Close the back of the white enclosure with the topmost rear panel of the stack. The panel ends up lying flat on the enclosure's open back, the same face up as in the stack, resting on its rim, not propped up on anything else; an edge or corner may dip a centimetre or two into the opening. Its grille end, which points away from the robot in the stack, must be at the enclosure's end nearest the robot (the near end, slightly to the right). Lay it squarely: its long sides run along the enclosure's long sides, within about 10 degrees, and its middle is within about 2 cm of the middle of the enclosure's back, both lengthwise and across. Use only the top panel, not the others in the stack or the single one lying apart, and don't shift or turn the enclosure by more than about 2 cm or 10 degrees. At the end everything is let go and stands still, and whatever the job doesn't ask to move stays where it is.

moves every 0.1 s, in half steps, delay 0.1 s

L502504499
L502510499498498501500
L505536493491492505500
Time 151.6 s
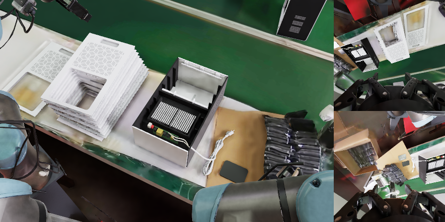C557 R573647298534588532431500573087 L442645430533587536428498570087

L508560488487486509500
L516604478476478515500
L519640470467470520500
L525674462458462525500
L529698457451458529500
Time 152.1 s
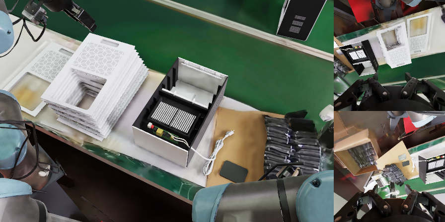C557 R573647298534588532431500573087 L443656428526592530423501563087

L529706454450456530500
L529708454450456530500
L524682458457460527500
L520658465463466524500
L513614475473474518500
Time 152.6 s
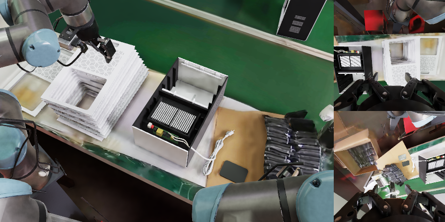C557 R573647298534588532431500573087 L448685421507599510411502545087

L508578482481482511500
L505548490490490506500
L503526495494494502500
L500514497
L500508500
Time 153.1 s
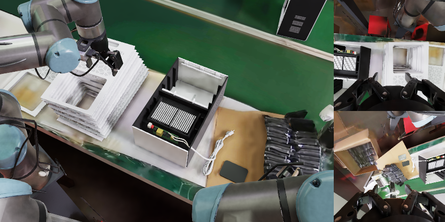C557 R573647298534588532431500573087 L450697418501600500407500537087

L500504500
hold
hold
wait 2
L500516500500500500478
L499530498500500500478
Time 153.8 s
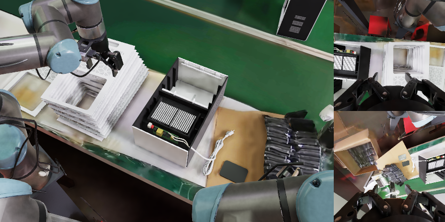C557 R573647298534588532431500573087 L450698418500600500407500536087

L499554498500500500460
L499572498500500500460
L499588498500500500470
L499598498500500500478
L500584500500500500491
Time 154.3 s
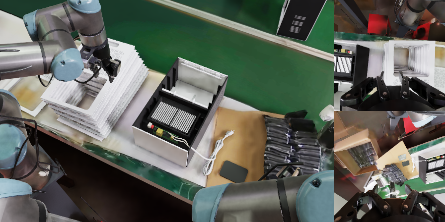C557 R573647298534588532431500573087 L449706418500600500407500536049

L500568500
L500546500
L500530500
L500518500500500500492
L500510500500500500492
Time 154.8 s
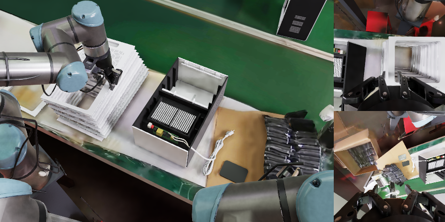C557 R573647298534588532431500573087 L449716418500600500407500536044

L500506500500500500486
L500502500500500500486
L500500500500500500463
L500500500500500500464
L500500500500500500469
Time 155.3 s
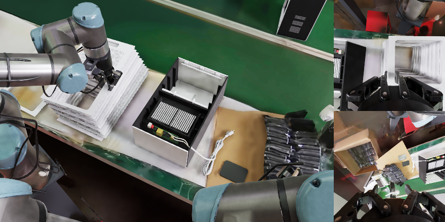C557 R573647298534588532431500573087 L449717418500600500407500536030

L500500500500500500470
L500500500501500502478
L500500500501500502478
L500500500501500502478
hold
hold
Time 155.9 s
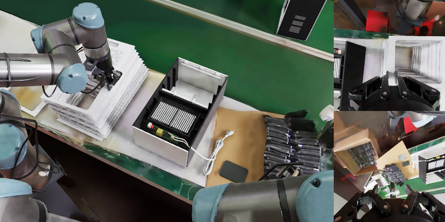C557 R573647298534588532431500573087 L449717418500600500407500535021

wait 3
L500496500
L500492500
L500476500
L503460500499498498490
L510438502499488498490
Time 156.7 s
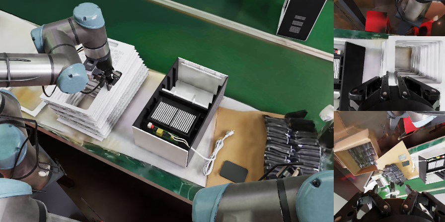C557 R573647298534588532431500573087 L449716418499600500407499536021

L515424503499480498490
L524420503499462498490
L532422504500446497490
L546438505500424497490
L556452507502408499490
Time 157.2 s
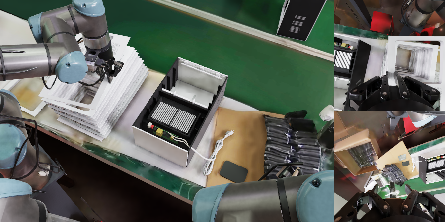C557 R573647298534588532431500573087 L451706419499600500402499522021

L567470508500392500490
L573482508500380500490
L579490509500372500490
L580494510500366500490
L583496510502364499490
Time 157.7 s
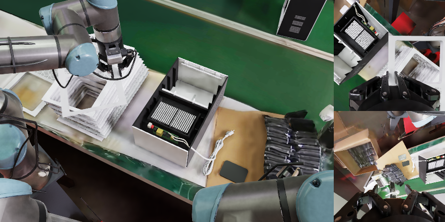C557 R573647298534588532431500573087 L461702420499600500406499466021

L583498510502362499490
L584498509502362499490
L584498509500362497490
L584498509500362497490
L584498509500362497490
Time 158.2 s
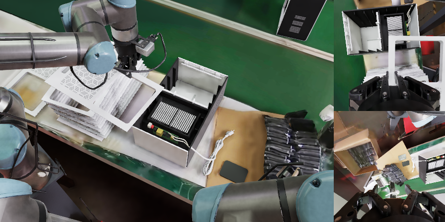C557 R573647298534588532431500573087 L473702421499600500452500412021

L584498509500364497490
L584498509500364500490
L584498509500364500490
L583498510500364500490
L580498510500366500490
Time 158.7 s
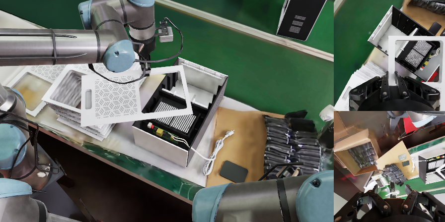C557 R573647298534588532431500573087 L485701422499600500521500402021

L577500510500372500490
L570500508502384499490
L562500507500398497490
L551498507500418497490
L541498504500436497490
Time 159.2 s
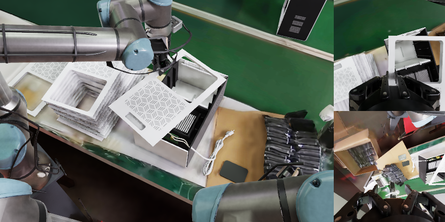C557 R573647298534588532431500573087 L496702424499600500576501435021

L530498504499456498490
L521498503499470498490
L514498501499482498490
L508498501500490500490
L506498500
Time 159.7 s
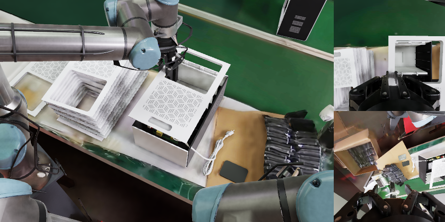C557 R573647298534588532431500573087 L500701424500600500589500454021

hold
hold
hold
hold
hold
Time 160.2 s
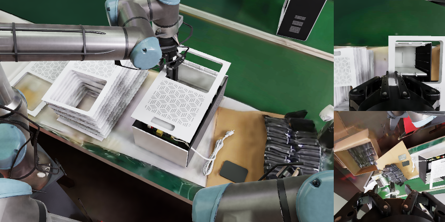C557 R573647298534588532431500573087 L500701424500600500590500456021

hold
L500512500
L502524499
L502542499
L502558499
L502570499
L500576497
L499568498
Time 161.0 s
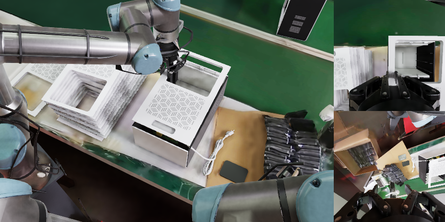C557 R573647298534588532431500573087 L501707424500600500589500455021

L499558498
L499542498
L499532498
L499520498
L499514498
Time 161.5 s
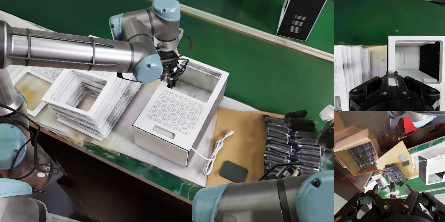C557 R573647298534588532431500573087 L501715424500600500589500455022

L497508500
L497506500
L497504500
L497504500
L497504500
L497504500
L497504500500500500522
L497504500500500500522
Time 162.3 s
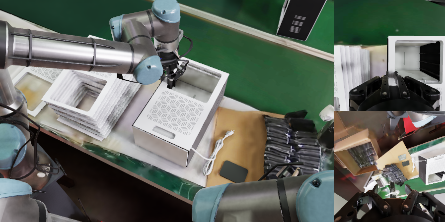C557 R573647298534588532431500573087 L501716424500600500589500455022

L497502500500500500540
L497500500500500500540
L497488500498500501540
L497476500498500501540
L499444498498500501531
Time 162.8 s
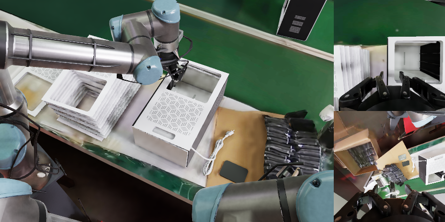C557 R573647298534588532431500573087 L501716424500600500589500455059

L500412500500500500526
L500384500500500500522
L500364500500500500508
L500368500
L497378500
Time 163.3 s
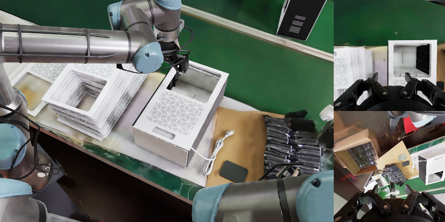C557 R573647298534588532431500573087 L501703424499600500589501455087

L497406500
L497432500
L497458500
L500476500
L500486500
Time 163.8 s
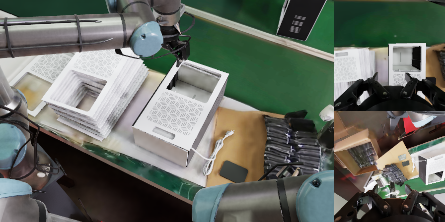C557 R573647298534588532431500573087 L501690424499600500589501455087

L500492500
L500494500
L500496500
hold
hold
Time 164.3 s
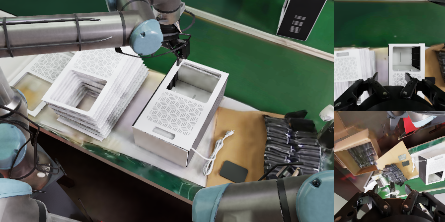C557 R573647298534588532431500573087 L501689424499600500589501455087

hold
hold
hold
hold
hold
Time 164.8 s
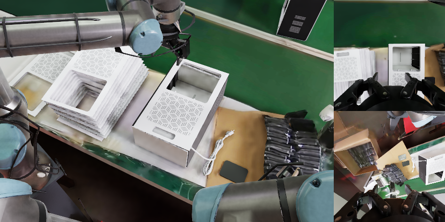C557 R573647298534588532431500573087 L501689424499600500589501455087

hold
hold
hold
hold
hold
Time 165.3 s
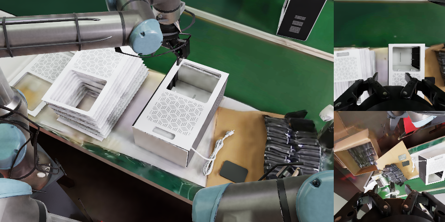C557 R573647298534588532431500573087 L501689424499600500589501455087

hold
hold
hold
hold
hold
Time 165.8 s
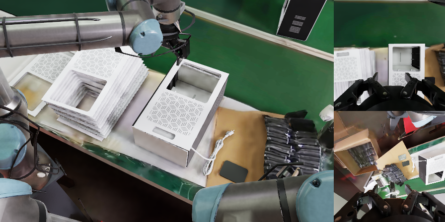C557 R573647298534588532431500573087 L501689424499600500589501455087

done
